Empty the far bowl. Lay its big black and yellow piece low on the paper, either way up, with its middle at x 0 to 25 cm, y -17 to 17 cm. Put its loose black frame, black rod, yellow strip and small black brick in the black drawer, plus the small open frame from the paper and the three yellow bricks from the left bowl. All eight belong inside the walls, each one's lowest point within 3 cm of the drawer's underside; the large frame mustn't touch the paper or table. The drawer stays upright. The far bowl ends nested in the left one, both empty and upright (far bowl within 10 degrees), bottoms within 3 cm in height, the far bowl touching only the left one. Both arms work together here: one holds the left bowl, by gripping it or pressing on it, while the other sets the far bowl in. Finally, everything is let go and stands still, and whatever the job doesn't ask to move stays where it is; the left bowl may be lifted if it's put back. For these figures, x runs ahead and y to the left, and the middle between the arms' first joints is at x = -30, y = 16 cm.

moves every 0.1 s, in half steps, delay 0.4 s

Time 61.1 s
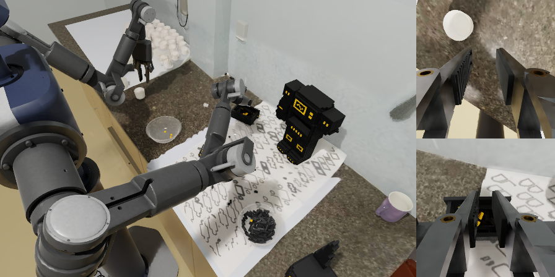C549 R551716487543567561583498444015e509658353 L430710518492600498597507477026e406686478

R499514460477482501500e504500498
R497512459478480504500e505500496
R491510460479476505500e505500496
R488508458479474505500e506500495
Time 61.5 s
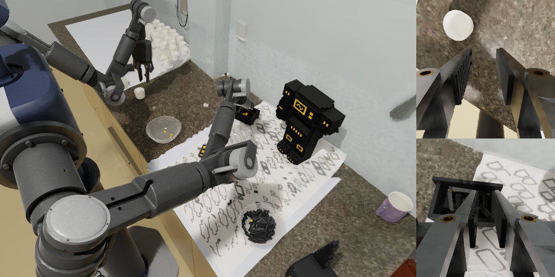C549 R552719480538575554588489454015e510658352 L430710518492600498597507477026e406686478

R485506455481470506500e507500493
R479502456483468507500e507500493
R478498458486468510500e509500494
R473492462489464509500e509498494
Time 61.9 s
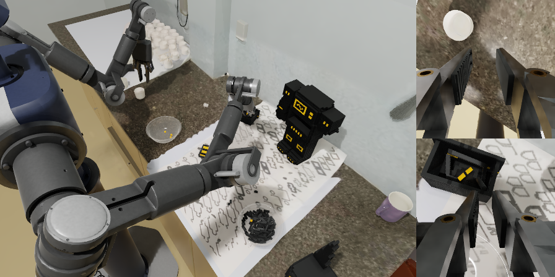C549 R550721471528584547595485471015e511658352 L430710518492600498597507477026e406686478

R474488465492466509500e507500493
R474486465493466510500e506500495
R475482470498466510500e506500495
R477482474500470507500e507502493
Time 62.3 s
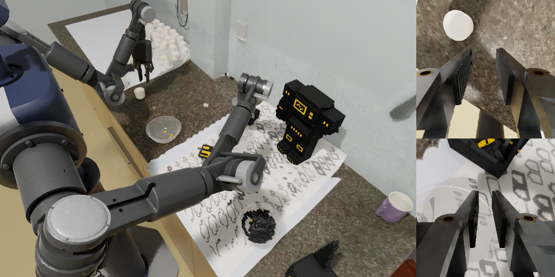C549 R545721462511591541599488499015e513658351 L430710518492600498597507477026e406686478

R478482475500474507500e507502493
R482484477503476507500e505500496
R485486483504480505500e503502495
R491490489502486504500e503498500
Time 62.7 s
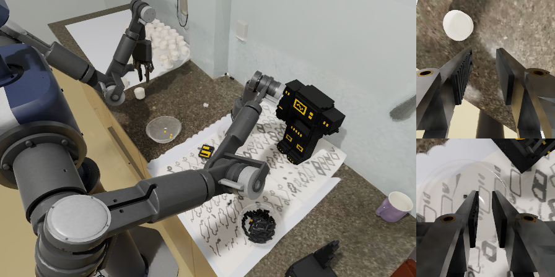C549 R538718454493593537596496529015e514658349 L430710518492600498597507477026e406686478

R495494494500492503500e502496501
Re502498501
hold
hold
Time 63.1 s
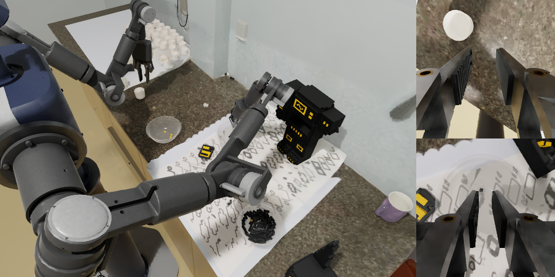C549 R534715450484592537590499543015e515658348 L430710518492600498597507477026e406686478

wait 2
R498526513e491504506
R490584535500504500500e474512521
R476626544e459520527
R469610527e464516524
R476550510e482508512
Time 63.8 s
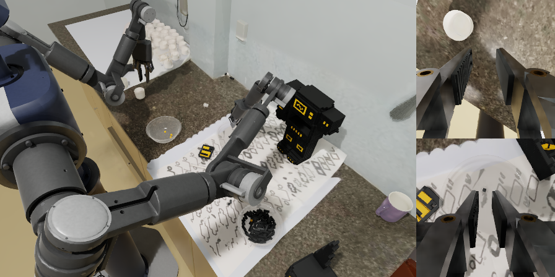C549 R534716450482591536589500545015e515658349 L430710518492600498597507477026e406686478

R492510501
hold
hold
hold
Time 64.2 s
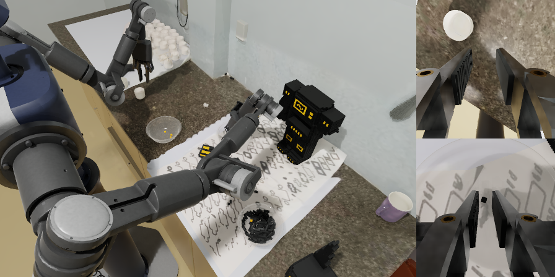C549 R530736456482591536590501543015e509661353 L430710518492600498597507477026e406686478

hold
R498508503
R498512506
R498512506
R497510505
R497506505
R498506503
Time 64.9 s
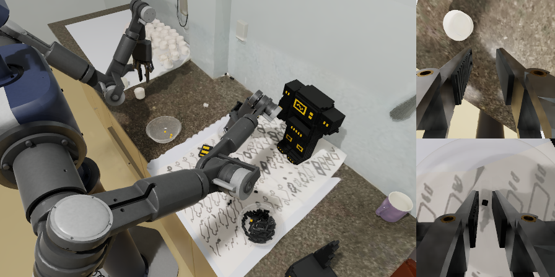C549 R530738457482591536590500543015e508661354 L430710518492600498597507477026e406686478

hold
hold
R500500500500500500495
R500500500500500500495
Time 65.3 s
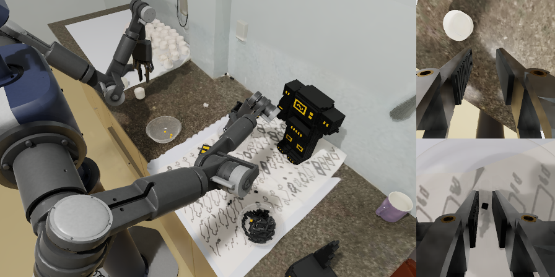C549 R529739458482591536590500543015e508660355 L430710518492600498597507477026e406686478

R500500500500500500495
R500500500500500500495
R500500500500500500495
R500500500500500500495
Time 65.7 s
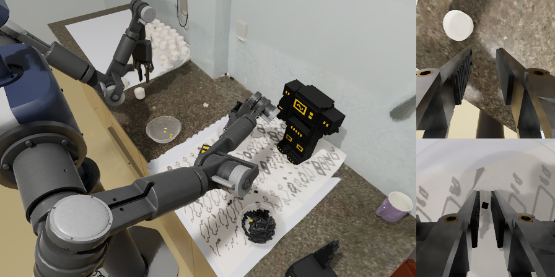C549 R529740458482591536590500543010e507660355 L430710518492600498597507477026e406686478

R500500500500500500495
R500500500500500500495
R500488500500500500508
R500476500
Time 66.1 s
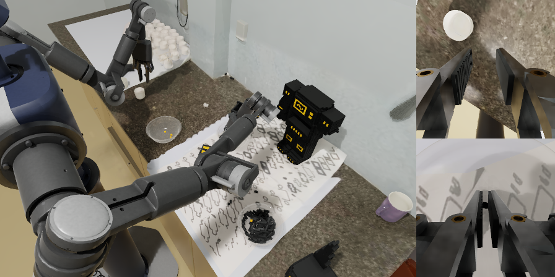C549 R529740458482591536590500543006e507660355 L430710518492600498597507477026e406686478

R502482501
R502482501
R500476500
R502482501
R503484500
R500476500
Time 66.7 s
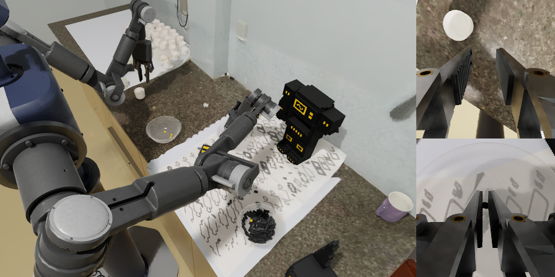C549 R529736459482591537590500543006e508659355 L430710518492600498597507477026e406686478

R502482501e511490495
R502482501e512488494
R504476498
R503484500
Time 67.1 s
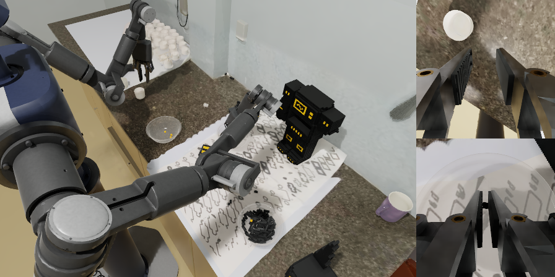C549 R529732459482591537590501543006e509658355 L430710518492600498597507477026e406686478

R503484500
R500476500
R502482501
R502482501
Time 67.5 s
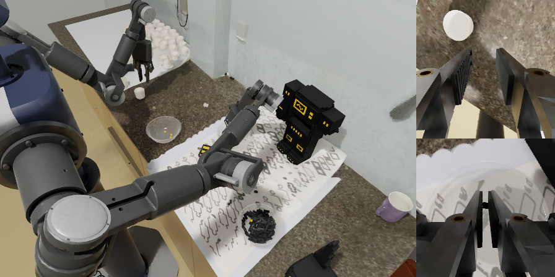C549 R529728459482591537590500543006e510656354 L430710518492600498597507477026e406686478

R500476500
R500482503
R502494501
hold
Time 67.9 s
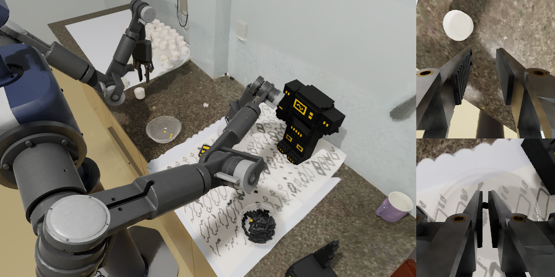C549 R529724459482591537590500543006e511655354 L430710518492600498597507477026e406686478

hold
hold
R502502511503506500500e496508499
R507508542512520501500e487526498
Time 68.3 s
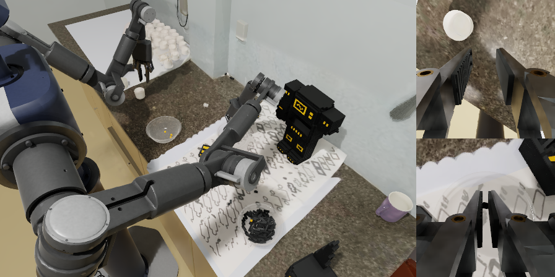C549 R530721459482591537590500543006e511656354 L430710518492600498597507477026e406686478

R512510574523534502500e475548497
R518506593533546506500e465564495
R527494594538554509500e456572494
R534486580540556513500e451572490
R540480562540550513500e452566488
R535484537531538512500e460550491
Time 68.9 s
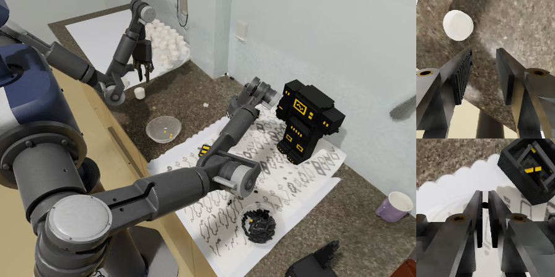C549 R533721470491586551597496524006e508661354 L430710518492600498597507477026e406686478

R520492516519524508500e475530494
R504498505507508505500e490512498
hold
hold
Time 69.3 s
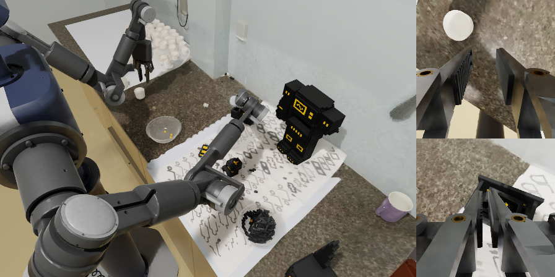C549 R543717487512565575598505481006e499675352 L430710518492600498597507477026e406686478

hold
hold
R503510507500502500500
R505520513500504500500
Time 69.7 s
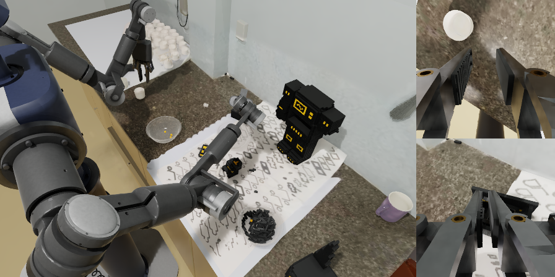C549 R544716488513563576597507477006e496677352 L430710518492600498597507477026e406686478

R500514510
R499514509
R504520512500504500500e513486502
R501514508e517488497
R505516506
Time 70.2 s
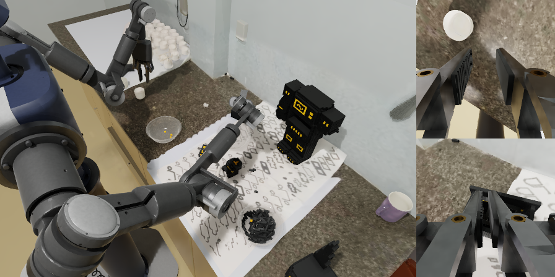C549 R545719490514563576597507476006e496677352 L430710518492600498597507477026e406686478

R505522513498502499500
R504514508
R498514506
R501522508500502500500
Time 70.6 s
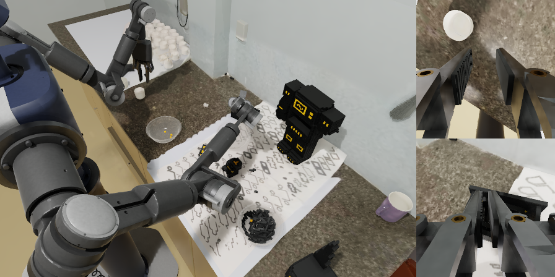C549 R545722492516563576596507474006e497674353 L430710518492600498597507477026e406686478

R501516506
R499516502e511494495
R500522500e512496494
R502520497
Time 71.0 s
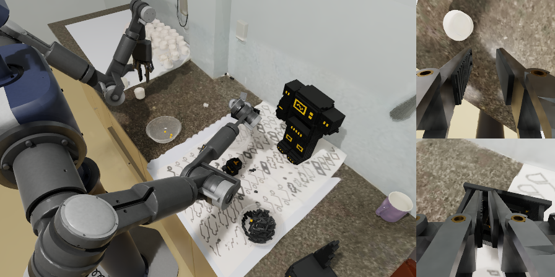C549 R546726494517564575596507473006e497672355 L430710518492600498597507477026e406686478

R501514498
R500514500
R500510500500500500514
R498504499500500500509
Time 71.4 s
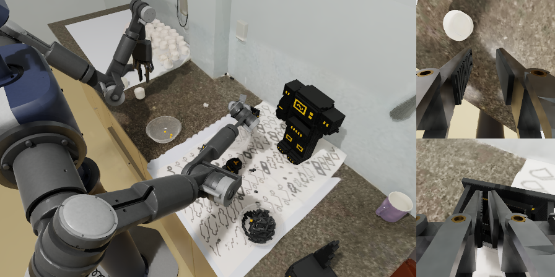C549 R546729494517563575596507472006e498671355 L430710518492600498597507477026e406686478

R497502500500500500505
hold
hold
hold
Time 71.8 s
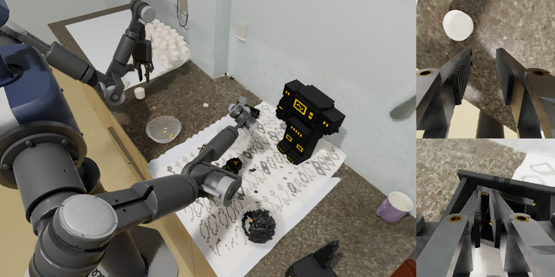C549 R546732494518564575596506472015e498671356 L430710518492600498597507477026e406686478

R500490493
R498480486
R501484491
R502484497e519498487
R501476498e522492489
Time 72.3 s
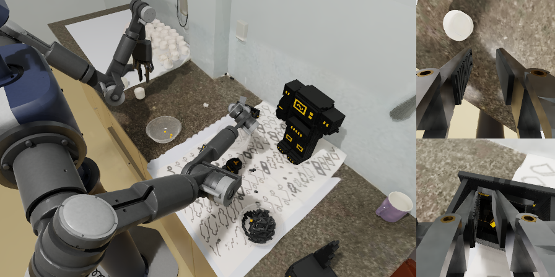C549 R546730494517563576596508472015e498671355 L430710518492600498597507477026e406686478

R506478499
R503478500501500498512
R500474500500500500512
R500482500500500500509
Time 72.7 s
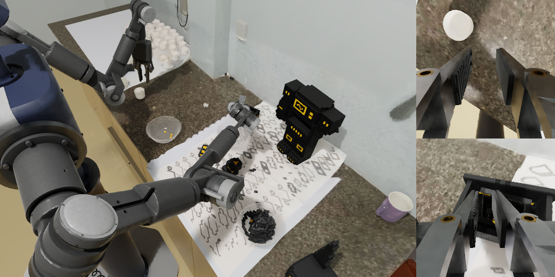C549 R546727493518563575596507472015e500673353 L430710518492600498597507477026e406686478

R502492501
hold
hold
hold
